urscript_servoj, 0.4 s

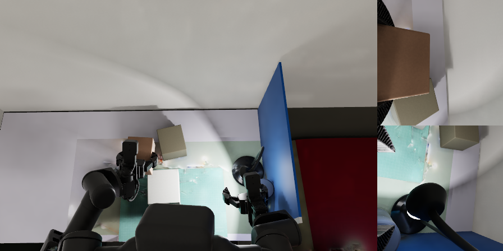R joints 37 -10 -6 -159 -17 81 -3, 271 -219 204, 58 10 -81, 15 -99 -1, 105. L joints 5 31 -15 -130 69 58 56, 406 169 200, 66 -4 -75, -7 -100 -1, 98. Camera 28 -30 1456, 37 0 -93, -1 -100 -1
servoj([0.6478, -0.1764, -0.1001, -2.7789, -0.3018, 1.4082, -0.0601]) # right
rq_move(0) # right
servoj([0.0794, 0.5353, -0.2567, -2.2752, 1.2014, 1.0186, 0.9783]) # left
rq_move(18) # left

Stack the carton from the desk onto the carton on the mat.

servoj([0.2115, 0.4563, -0.3771, -2.3770, 1.0726, 0.9326, 1.0943]) # left
rq_move(117) # left
